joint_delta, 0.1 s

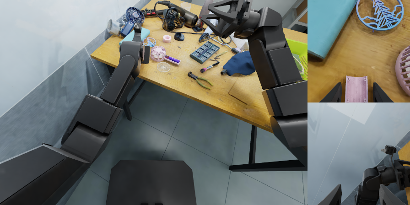R joints -41 29 21 -79 -121 9 66, 634 -140 223, 17 98 10, 50 0 -87, 42. L joints 30 -1 -25 84 6 20 -68, 685 81 14, 70 -6 -71, -8 -100 1, 35. Torso joints 60. Base. Camera 217 29 409, 49 -3 -87, 1 -100 4

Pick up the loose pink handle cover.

R500500500500500500500501 L500500500500500500500465 B500500500
